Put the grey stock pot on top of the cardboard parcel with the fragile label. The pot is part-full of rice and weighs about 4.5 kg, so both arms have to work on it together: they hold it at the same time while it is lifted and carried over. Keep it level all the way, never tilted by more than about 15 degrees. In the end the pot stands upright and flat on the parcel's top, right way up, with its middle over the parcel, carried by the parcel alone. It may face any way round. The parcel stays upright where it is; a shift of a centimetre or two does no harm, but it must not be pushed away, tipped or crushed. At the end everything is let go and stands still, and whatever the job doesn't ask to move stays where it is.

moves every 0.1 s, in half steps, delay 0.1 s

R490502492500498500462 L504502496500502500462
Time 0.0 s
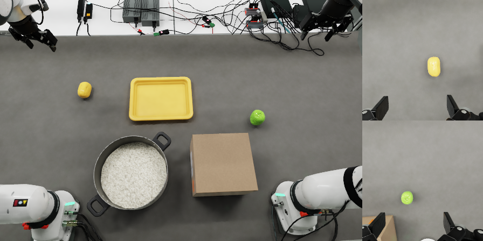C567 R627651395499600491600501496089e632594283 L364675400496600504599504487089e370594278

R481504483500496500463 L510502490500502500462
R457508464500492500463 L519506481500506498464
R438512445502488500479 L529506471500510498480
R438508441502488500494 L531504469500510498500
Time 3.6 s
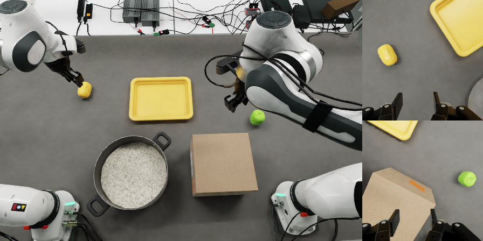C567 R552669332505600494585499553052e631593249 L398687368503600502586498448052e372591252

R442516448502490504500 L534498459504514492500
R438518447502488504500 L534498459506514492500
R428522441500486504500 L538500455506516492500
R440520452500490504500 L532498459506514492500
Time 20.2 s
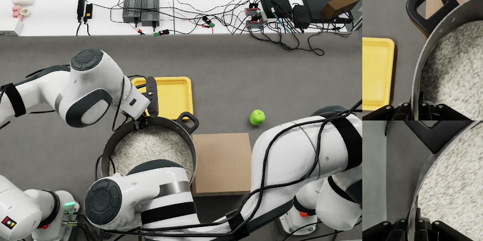C567 R486678251515599499485503599009e593602274 L476678323524597500511497401009e371591244

R601446536508502510492 L616430543510492494491
R601448536510502510492 L616430543510492494491
R601450538510504510492 L616430543510492492491
R599452538510504512492 L616430545510492492491
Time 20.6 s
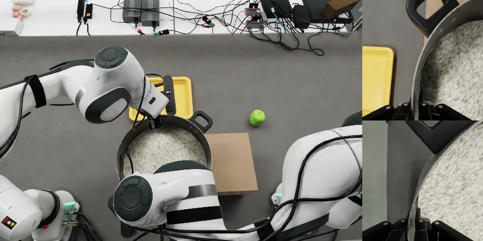C567 R499677251515599499484503599009e606596267 L488678324523597500511497401009e378591252

R599452538510504512492 L618430545510492492491
R596450540510504512492 L618430547510492492491
R596450540510506512492 L620430547510492492491
R593448538507506514492 L618430547510492490491
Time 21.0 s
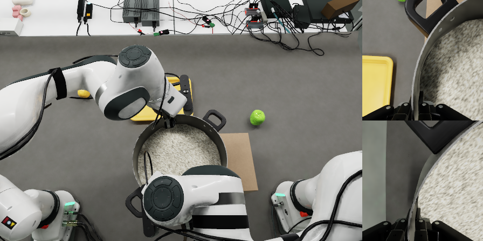C567 R513678253516599501483502598009e620593255 L501678325522598500511498401009e386593261

R591448538507506514492 L618430545510492490491
R591448536505506516492 L618430543510492490491
R591448534505506516492 L618428543510492490491
R593446532505506516492 L620428541508492490491
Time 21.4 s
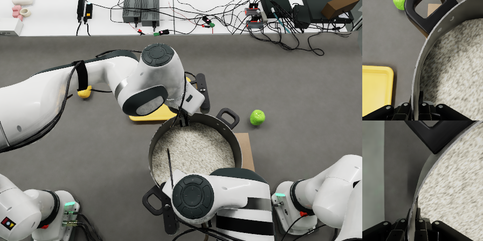C567 R525678254516599501483502598009e632593246 L513678326522598501512498401009e393596270

R593448532505506514492 L620428541508492490491
R595448532505506514492 L623430539508492490491
R593450530503506514492 L621434539508492488491
R589454530503506514492 L619436537506492488491
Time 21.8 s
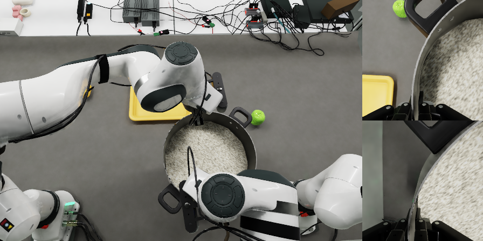C567 R535679255516599502483501599009e642595240 L523678328521598501511499401009e400600276

R581460527503506514492 L609444536506492488491
R573466527501506514492 L601448536506492488491
R553476524501504514492 L581458533506492488491
R535484523501504516492 L565466533506492488491
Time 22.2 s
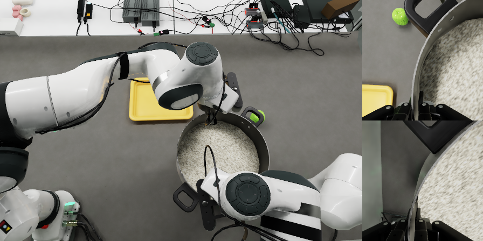C567 R546680256516599502484500599009e651598236 L534680328521598501511498401009e407605281

R517488523501504516492 L549468532508492488491
R505492520501504516492 L539468532508492488491
R499490522501504516492 L533466531511494486491
R497486520501504514492 L529464529511494486491
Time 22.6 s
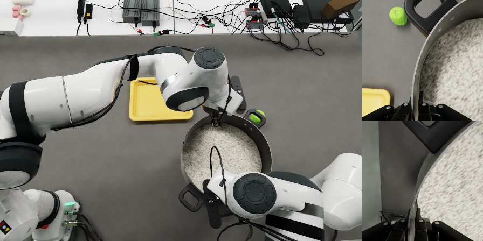C567 R548686257516599502484501599009e654600234 L536686329520598499512497401009e411608284

R495488518501504514492 L525470527511494486491
R491488516502504512492 L521472525510494488491
R491484516502504512492 L521468525510494488491
R489488516502504512492 L517476525508494490491
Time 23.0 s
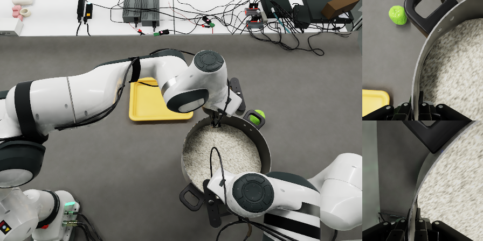C567 R549688257516599502484501599009e654600234 L536688329520598500512497401009e411609284

R489492516502504512492 L515482525508494490491
R489496516500504512492 L515488525508494490491
R491498516500504510492 L513494525508494490491
R493500518500504510492 L513498525508494490491
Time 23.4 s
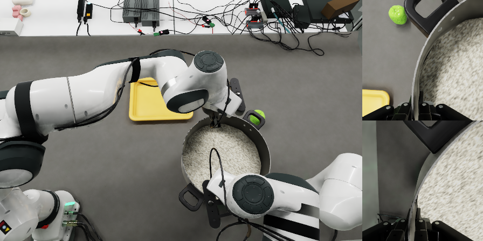C567 R548688257515599503483500599009e654600234 L536688329520598500512497401009e411609284

R495504518500504508492 L515502525506494490491
R495506518500506508492 L515506525506494490491
R497506518500506508492 L515506525506494490491
R497506518500506508492 L515506525506494490491
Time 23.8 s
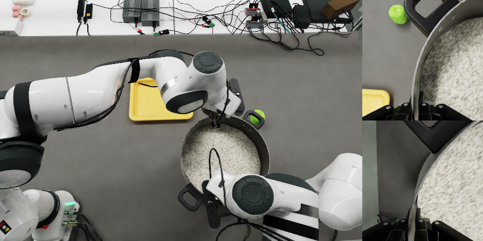C567 R547689257515599503483500599009e654600234 L535688329520598500512498401009e410608284

R497506518500506508492 L515506525506494490491
R497506518500506508492 L515506525506494490491
R497506518500506508492 L515506525506494490491
R497506518500506508492 L515506525506494492491
R497506518500504508492 L515506525504494492491
R497506518500504506492 L515506525504494492491
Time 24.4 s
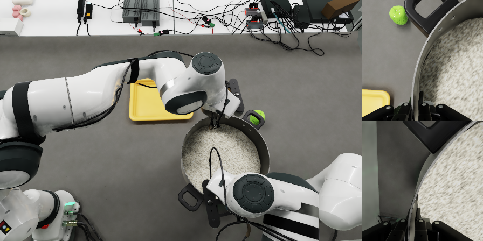C567 R547689256514599502484500599009e654600234 L535688329521598501512498401009e410608284

R497506518 L515506525504494492491
R497506518 L515506525504494492491
R497506518 L515506525504494492491
R497506518 L515506525504494492491
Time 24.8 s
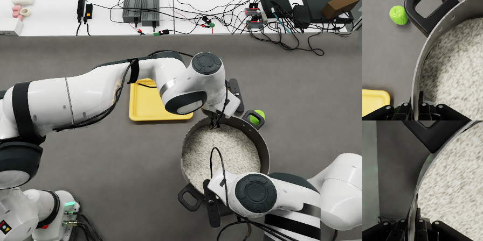C567 R547689257513599502485500599009e655600233 L535689329521598501512498401009e410608284

R497506518 L515506525504494492491
R497506518 L515506525504494492491
R497506518500502502540 L515506525504494492540
R497506518500502502540 L515506525504494492540
R497506518500502502540 L515506525504494492540
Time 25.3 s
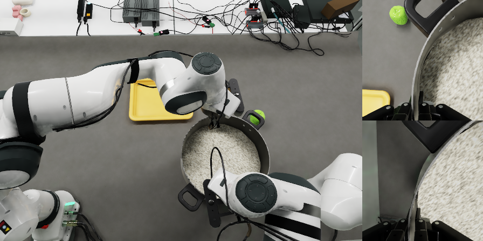C567 R546688257511599502485500599020e654600233 L537688330523597502512499401021e410608284

R510508510500500498540 L505512518502494498540
R516508499498500496540 L500518512502496500540
R514506493500500496532 L498518506502496502529
R512502490500500498519 L500518502502498502516
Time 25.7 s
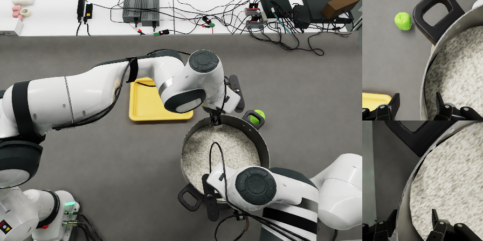C567 R546689260511599502486500599069e654600232 L537688332525597503514500401073e410608284

R508500490500498498507 L502514500
R508498490 L504508498
R506498492 L506504500
R504498496 L504500500
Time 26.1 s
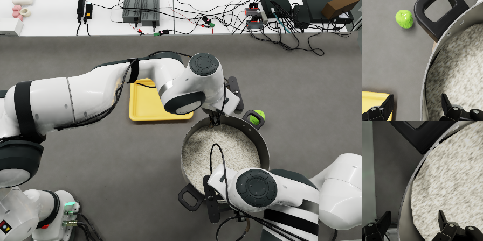C567 R547689259512599502485499599076e655601232 L537690332524597504515500401076e410608284

L504498500
L504498502
L504496502
L502498502
R498492498 L500490500
R496484498 L498482500
R494462494 L490460496
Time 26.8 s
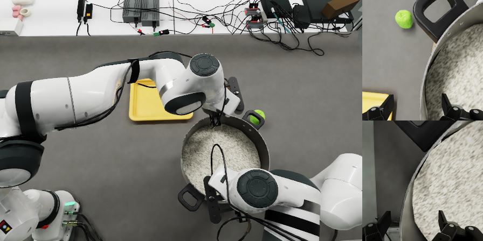C567 R547689259512599502485500599076e655601232 L537689332524597504515500401076e410608284

R488440492 L482442493
R484410489 L469414487
R480390489 L457390480
R478386491 L451382476
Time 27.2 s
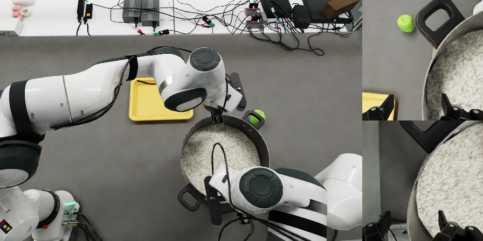C567 R547680256512599500485502599076e655601233 L537681332525597505515501401076e409607283

R478392497 L449384472
R484426505506504498500 L459420472
R488458512506504498500 L469456473492502502500
R489484518506504496500 L479484475492502500500
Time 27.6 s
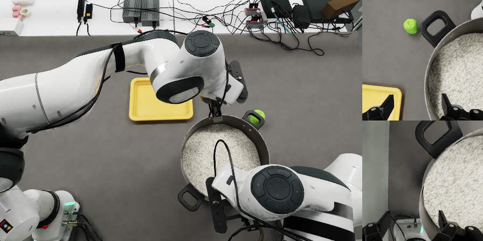C567 R545667254510599500484502599076e656601233 L533667332524597508515504401076e406604280

R491496520506504496500 L485498477490502500500
R491498520506504496500 L485500477490502500500
R491498518506504496500 L485500477490502500500
R491498514504502496500 L485498481494504502500
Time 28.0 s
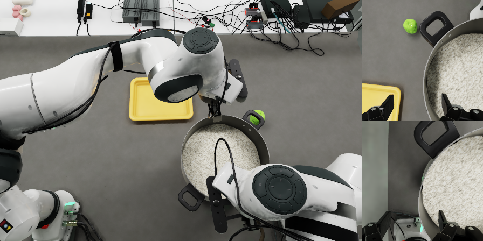C567 R545667255510599501485500599076e655601233 L533667330524597505516501401076e405603280

R490498506 L484496487
R490498502 L486494491
R492500498 L490494496
R496500498 L492496500
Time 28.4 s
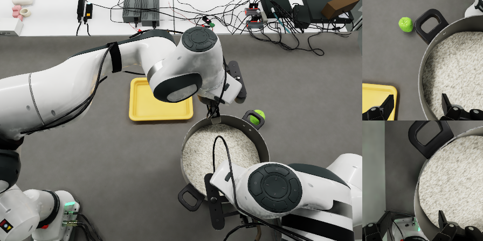C567 R544666256512599502486500599076e653600234 L531666329524597503514500401076e404603279

L496500502
hold
L502502502
L504502502
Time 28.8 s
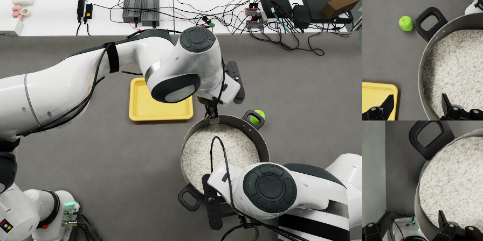C567 R544666256512599502485500599076e653599234 L530666329523597504514500401076e403602278

L504500500
L506500500
L506500500
L506500500
L506500500
L506500500
L506500500
L506500500
L504500502
L504500502
L504500502
L504500502
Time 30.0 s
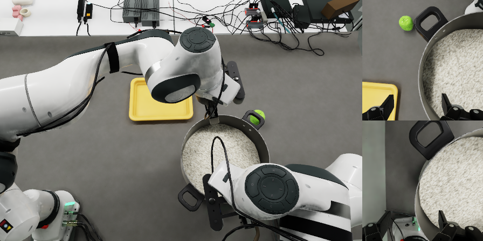C567 R544666256512599502485500599076e653600234 L530666329523597504514500401076e404602278

R502504500 L504500502
R502504500 L504500500
L504500500
hold
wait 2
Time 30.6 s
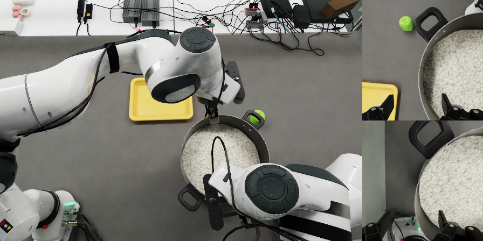C567 R544666256512599502486500599076e653600234 L530666329524597504514500401076e404602278

hold
hold
hold
hold
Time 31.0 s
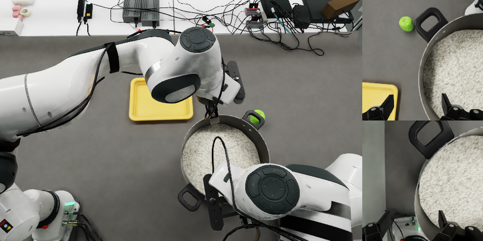C567 R544666256512599502486500599076e653600234 L530666329524597504514501401076e404602278

hold
hold
hold
hold
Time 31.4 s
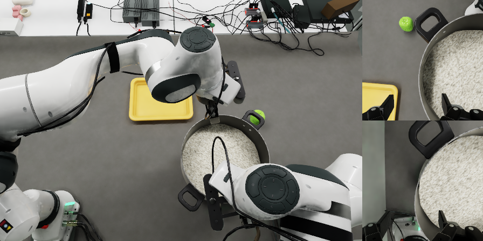C567 R544666256512599502486500599076e653600234 L531666329524597504514500401076e404602278

done
